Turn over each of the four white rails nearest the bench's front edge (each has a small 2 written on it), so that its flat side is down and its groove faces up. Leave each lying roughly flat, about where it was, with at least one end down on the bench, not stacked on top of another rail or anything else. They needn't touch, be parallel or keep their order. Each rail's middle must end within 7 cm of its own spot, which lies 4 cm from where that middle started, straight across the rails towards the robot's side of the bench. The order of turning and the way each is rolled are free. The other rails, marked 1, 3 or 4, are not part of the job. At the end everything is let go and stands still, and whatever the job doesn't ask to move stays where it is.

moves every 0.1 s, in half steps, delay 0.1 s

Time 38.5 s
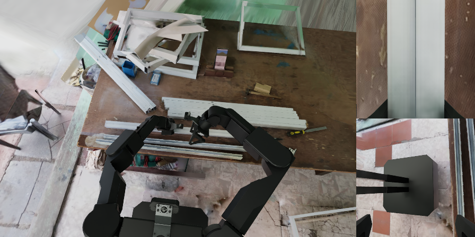C564 R524743342445578469510543590081e600688303 L504816384540590520493525403038e433748326

L531408449566512484490
L536400442569512484490
L535402432567512483490
L531410427563512485490
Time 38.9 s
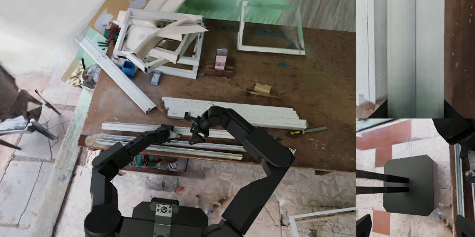C564 R524743342445578469510543590081e600688303 L504804379543570557494565425038e416758315

L524424423561512488490
L519432423559510487490
L517434423559508487490e477542450
L516436425558506489490e486540454
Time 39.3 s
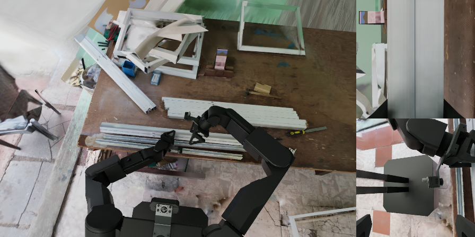C564 R524743342445578469510543590081e600688303 L505791368548534581495593464038e409766306

L513440426555506487490
L511440432558506489490
L505444439558504489490
L504450444556504490490
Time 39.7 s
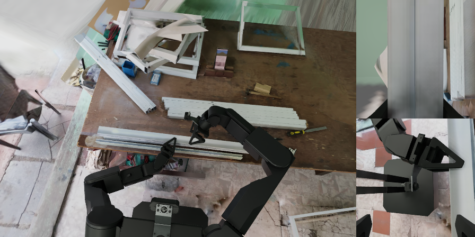C564 R524743342445578469510543590081e600688303 L507779354551492585500600510038e407772298

L501458453556500492490
L499460460556498492490
L504460467555500491490
L507454469556502490490
